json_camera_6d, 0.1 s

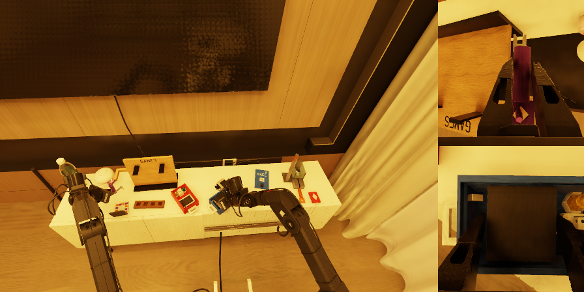R 19 264 1039, -42 20 89, 77 -44 46, 62. L -510 214 992, 25 4 97, -93 -27 25, 15. Camera 965, 1 -71 -71
{"right": {"position": [0.019, 0.264, 1.039], "rotation": [-0.484, -0.874, -0.035, 0.767, -0.443, 0.464], "gripper": 0.062}, "left": {"position": [-0.510, 0.214, 0.992], "rotation": [-0.273, 0.962, 0.025, -0.930, -0.271, 0.250], "gripper": 0.015}}

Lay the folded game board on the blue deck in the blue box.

{"right": {"position": [0.019, 0.264, 1.039], "rotation": [-0.484, -0.875, -0.035, 0.767, -0.443, 0.464], "gripper": 0.046}, "left": {"position": [-0.507, 0.213, 0.997], "rotation": [-0.274, 0.962, 0.025, -0.928, -0.271, 0.256], "gripper": 0.000}}
